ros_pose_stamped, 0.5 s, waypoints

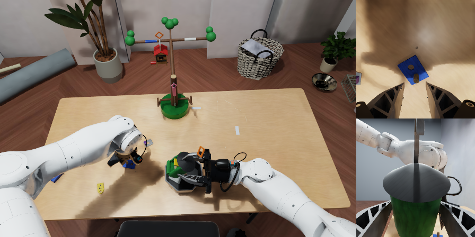R 361 -15 192, 2 98 20, 100 -2 0, 56. L 459 203 45, 11 13 -98, -76 65 0, 27. Camera 5 -15 974, 57 1 -82, 1 -100 -1
right_pose: {position: {x: 0.3611, y: -0.0145, z: 0.1918}, orientation: {x: -0.452, y: -0.443, z: -0.553, w: 0.542}}
right_gripper: {position: 0.0558}
left_pose: {position: {x: 0.4591, y: 0.2030, z: 0.0450}, orientation: {x: -0.415, y: 0.905, z: 0.038, w: 0.080}}
left_gripper: {position: 0.0266}

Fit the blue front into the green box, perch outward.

right_pose: {position: {x: 0.3610, y: -0.0145, z: 0.1920}, orientation: {x: -0.452, y: -0.442, z: -0.553, w: 0.542}}
right_gripper: {position: 0.0155}
left_pose: {position: {x: 0.4583, y: 0.2037, z: 0.0275}, orientation: {x: -0.412, y: 0.907, z: 0.041, w: 0.076}}
left_gripper: {position: 0.0270}
